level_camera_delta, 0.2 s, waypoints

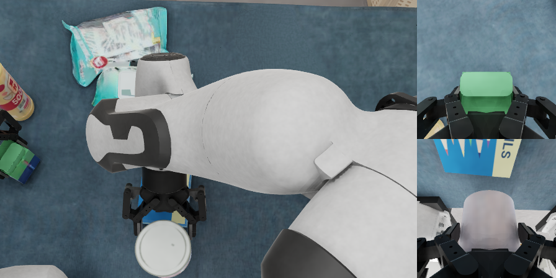R -77 904 120, -3 71 -70, 100 2 -2, 81. L -393 960 276, 33 93 -17, -47 1 -88, 58. Camera 1027, 0 95 31, 100 0 0

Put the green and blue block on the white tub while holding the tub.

R510465524499528498460 L503448496498499500460
